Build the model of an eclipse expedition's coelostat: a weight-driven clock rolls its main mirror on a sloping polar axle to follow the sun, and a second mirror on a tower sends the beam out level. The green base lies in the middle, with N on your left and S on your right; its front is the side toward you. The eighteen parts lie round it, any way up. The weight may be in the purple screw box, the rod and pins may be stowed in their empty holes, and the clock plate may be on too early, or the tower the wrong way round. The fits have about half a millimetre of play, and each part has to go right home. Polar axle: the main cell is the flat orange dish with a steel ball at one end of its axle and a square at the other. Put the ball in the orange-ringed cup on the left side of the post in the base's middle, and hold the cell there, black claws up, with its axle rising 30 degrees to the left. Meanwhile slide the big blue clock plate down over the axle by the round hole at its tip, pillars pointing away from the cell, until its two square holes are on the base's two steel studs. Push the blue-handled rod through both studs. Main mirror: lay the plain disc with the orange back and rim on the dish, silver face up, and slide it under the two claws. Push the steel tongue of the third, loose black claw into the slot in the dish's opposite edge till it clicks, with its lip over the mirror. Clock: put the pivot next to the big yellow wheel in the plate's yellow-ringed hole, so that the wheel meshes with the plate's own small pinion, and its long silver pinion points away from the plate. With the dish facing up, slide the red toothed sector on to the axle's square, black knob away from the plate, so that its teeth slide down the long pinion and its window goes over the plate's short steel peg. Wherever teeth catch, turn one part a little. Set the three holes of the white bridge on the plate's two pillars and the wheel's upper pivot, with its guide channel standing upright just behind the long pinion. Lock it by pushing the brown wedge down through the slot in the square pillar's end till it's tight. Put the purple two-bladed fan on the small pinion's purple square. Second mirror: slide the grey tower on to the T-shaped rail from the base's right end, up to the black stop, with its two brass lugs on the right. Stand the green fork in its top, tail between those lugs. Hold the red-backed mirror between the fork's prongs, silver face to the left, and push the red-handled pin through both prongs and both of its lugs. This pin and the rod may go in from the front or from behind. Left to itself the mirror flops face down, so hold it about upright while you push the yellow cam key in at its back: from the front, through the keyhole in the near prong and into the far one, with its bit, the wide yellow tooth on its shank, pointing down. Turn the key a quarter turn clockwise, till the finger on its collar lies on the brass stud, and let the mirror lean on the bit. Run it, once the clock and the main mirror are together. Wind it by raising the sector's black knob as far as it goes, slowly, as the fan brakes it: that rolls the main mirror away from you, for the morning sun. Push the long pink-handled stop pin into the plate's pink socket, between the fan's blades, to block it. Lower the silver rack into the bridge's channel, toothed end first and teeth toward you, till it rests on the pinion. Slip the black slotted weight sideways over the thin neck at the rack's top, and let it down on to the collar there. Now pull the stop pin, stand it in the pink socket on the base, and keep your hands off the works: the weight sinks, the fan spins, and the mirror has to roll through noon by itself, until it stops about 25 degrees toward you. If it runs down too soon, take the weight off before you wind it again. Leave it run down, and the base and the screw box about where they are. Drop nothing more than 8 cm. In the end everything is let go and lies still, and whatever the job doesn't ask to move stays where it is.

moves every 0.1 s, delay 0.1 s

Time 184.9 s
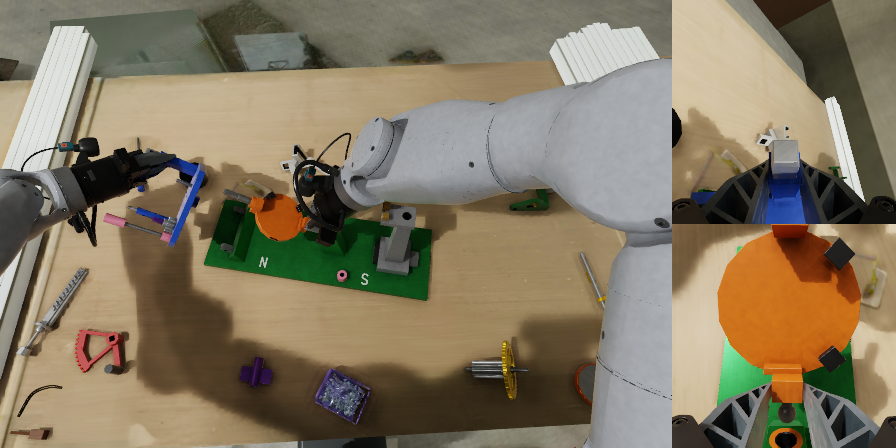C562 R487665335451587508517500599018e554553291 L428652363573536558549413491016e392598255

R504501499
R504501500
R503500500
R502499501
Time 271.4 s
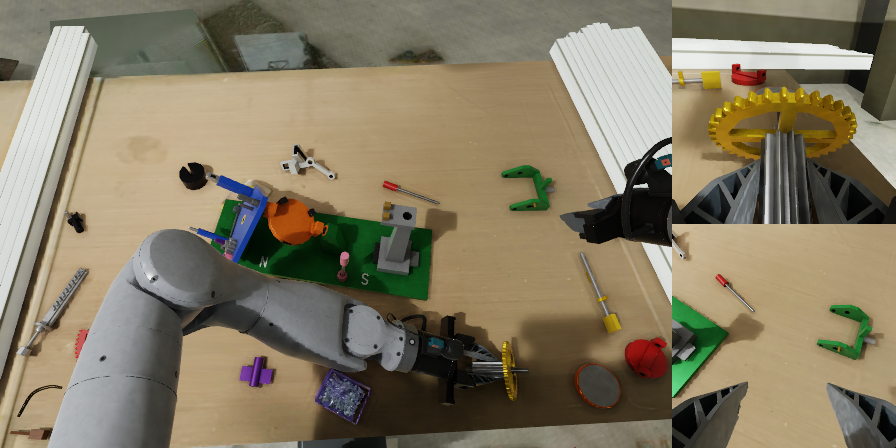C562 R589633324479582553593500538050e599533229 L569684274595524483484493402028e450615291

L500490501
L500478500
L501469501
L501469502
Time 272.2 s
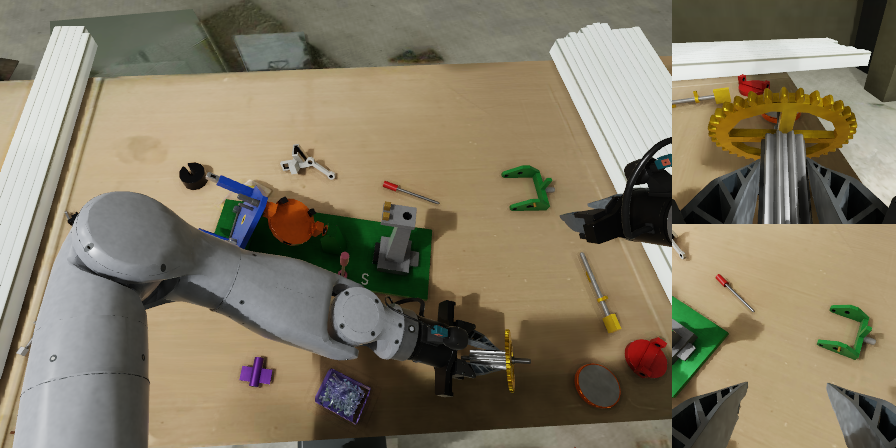C562 R589633324479582553593500538050e599533229 L563669277592537484483500401028e442596294

L470465520515502513490
L470465520515502513490
L470465521516502512490
L470466520515502512490
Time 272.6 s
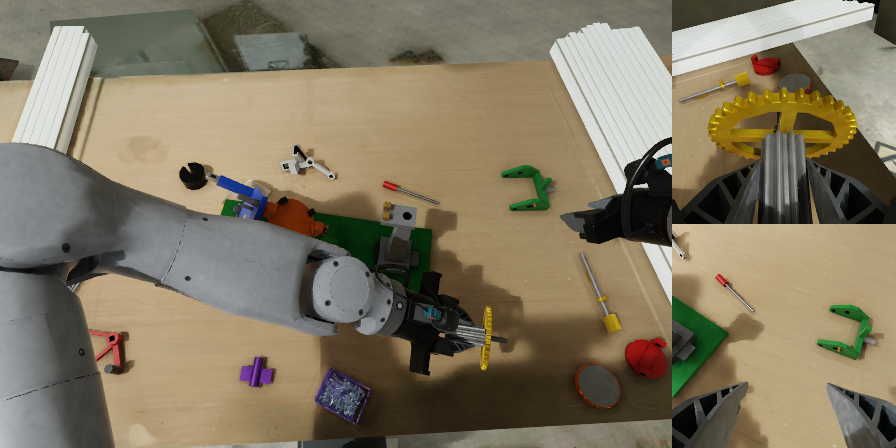C562 R589633324479582553593500538050e599533229 L548655285581558492478518404028e433571289

L470466520515502513490
L470465520515502513490
L470464520515502512490
L470465521515502512490
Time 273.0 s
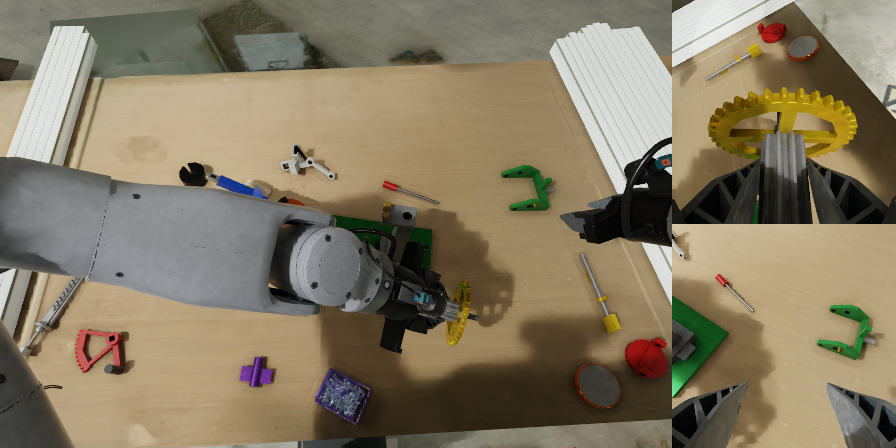C562 R589633324479582553593500538050e599533229 L537645292569572501471530409028e428555280

L470465521516502513490
L471465520516502513490
L484478512510501507490
L496490506504500501490
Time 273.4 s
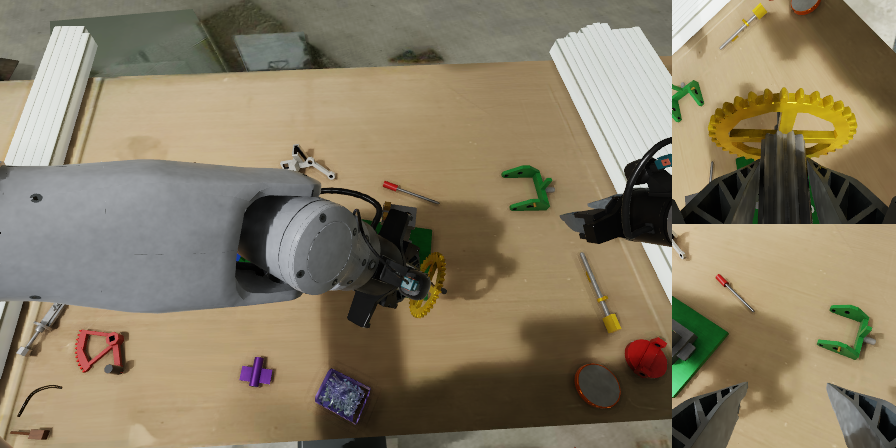C562 R589633324479582553593500538050e599533229 L525633299556582515462541417028e424542269

hold
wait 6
L491480505502498499490
L483460510503497497490
L488468510503497497490
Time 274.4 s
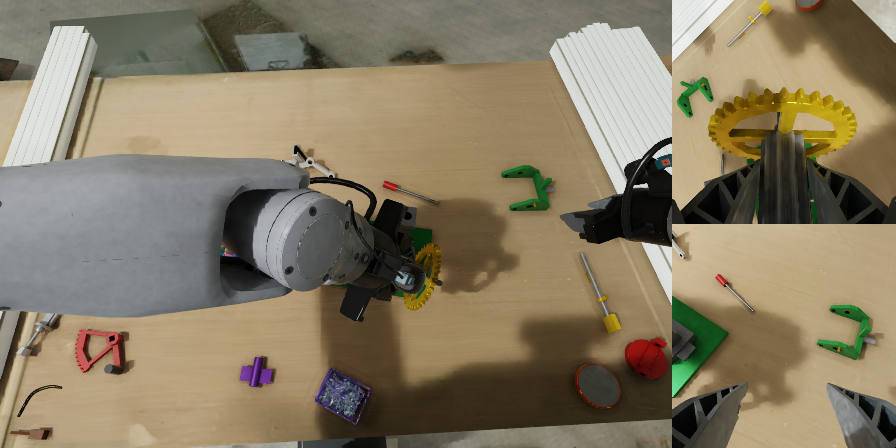C562 R589633324479582553593500538050e599533229 L522627300556581517463543418028e422541265

L497487505502499498490
hold
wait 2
L496498508501499499490e497501498
L481492530503498498490e489504493
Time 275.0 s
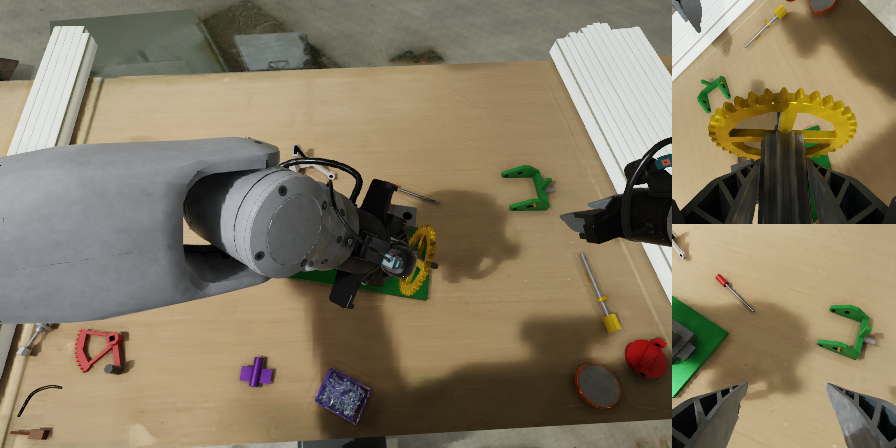C562 R589633324479582553593500538050e599533229 L520621303558579520465546419028e417540260

L455487557506497498490e479508487
L423488575508496499490e472513481
L391498575507494504490e468517476
L364513562505494509490e467521475
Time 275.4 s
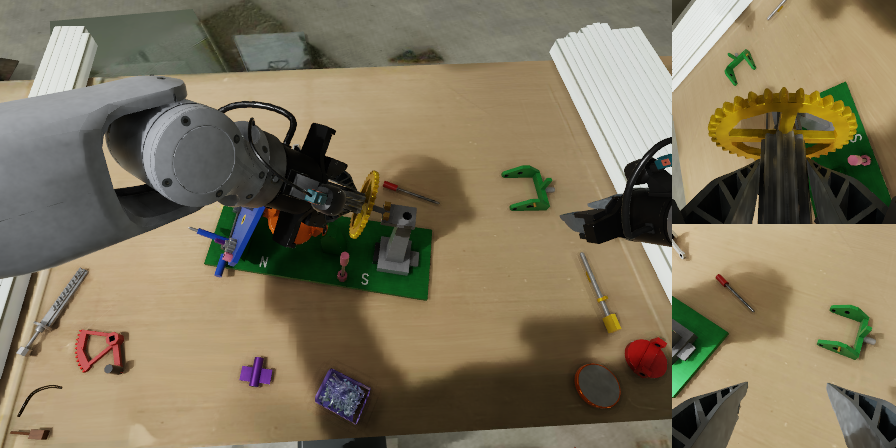C562 R589633324479582553593500538050e599533229 L498618324558577527465553423028e409544254

L353527539501494513490e469524475
L357537515497494515490e474523478
L384536497494495513490e481519482
L427524492495497508490e488513489
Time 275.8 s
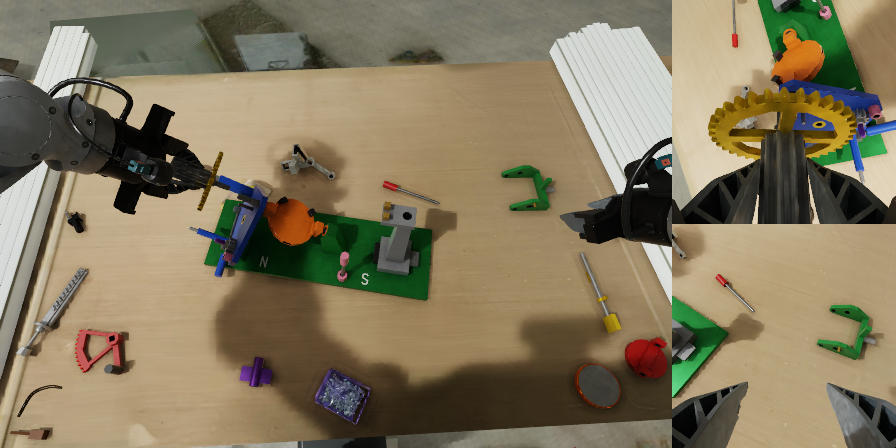C562 R589633324479582553593500538050e599533229 L443629337540587530459546421028e398552246

L471509496498498502490e495506495
L494501500
hold
hold
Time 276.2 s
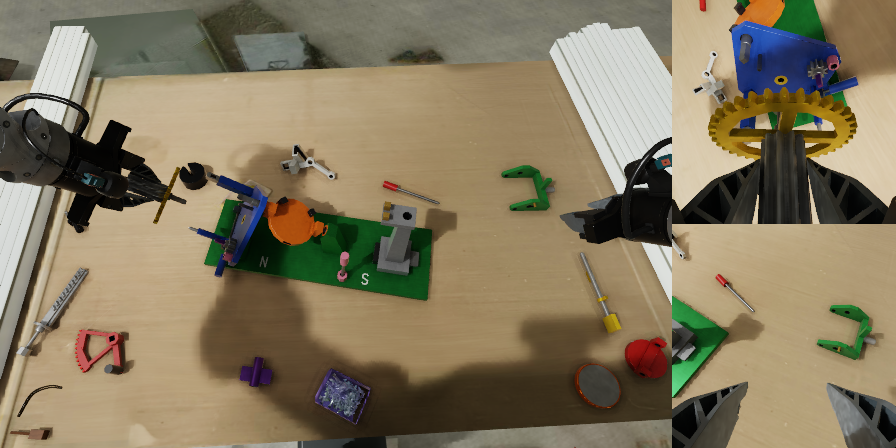C562 R589633324479582553593500538050e599533229 L430634335536589528459542419028e396555244

hold
L501506504e502499505
L506522511e508497518
L513543518499499501490e516497535
L520561519e522501547
L525568515e525508551
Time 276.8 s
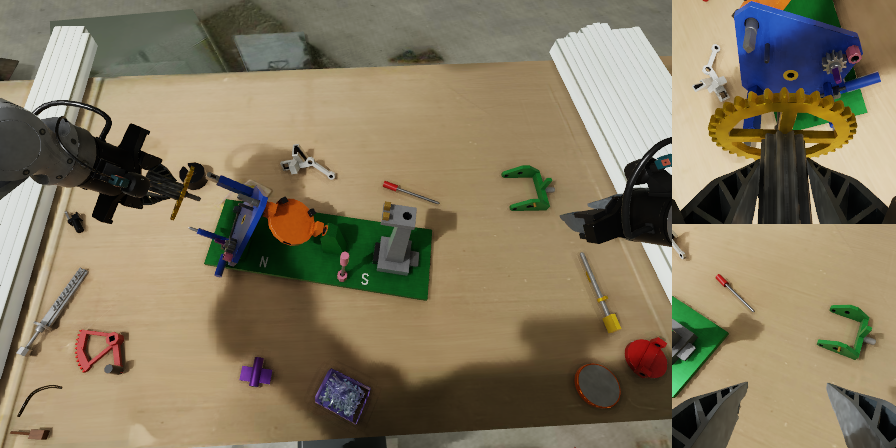C562 R589633324479582553593500538050e599533229 L434644342536588530461544419028e400555252

L526563508498502501490e523512545
L519544503e517511530
L509521500e508506514
L503505500
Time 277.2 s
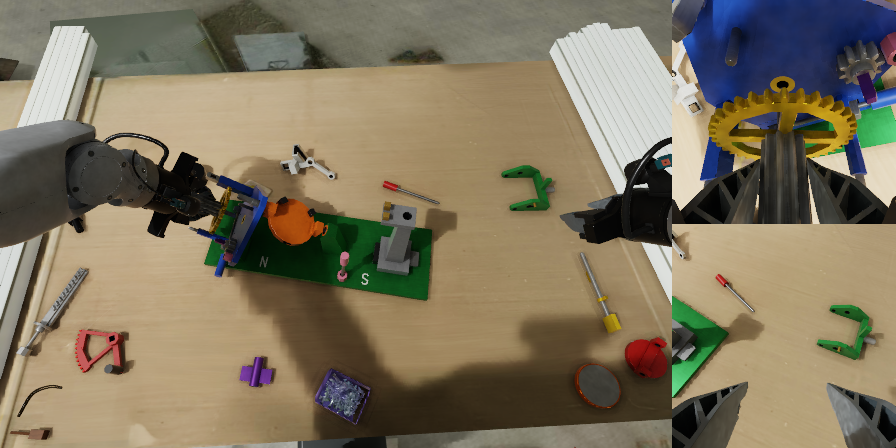C562 R589633324479582553593500538050e599533229 L442664345536589528459542419028e407558267

hold
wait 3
L502500501498499501490e503500503
L506503499494496501490e508499508
L507504498494496501490e510499509
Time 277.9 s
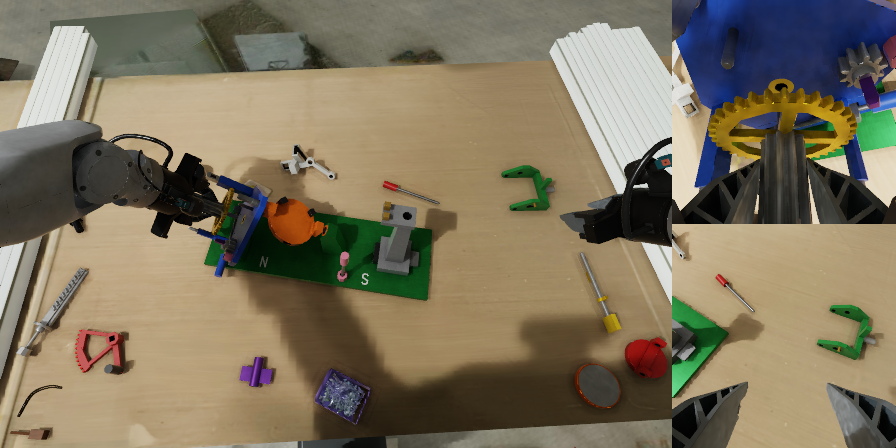C562 R589633324479582553593500538050e599533229 L443665345535590526460540417028e408558268

L504503498497498501490e506499505
hold
hold
hold
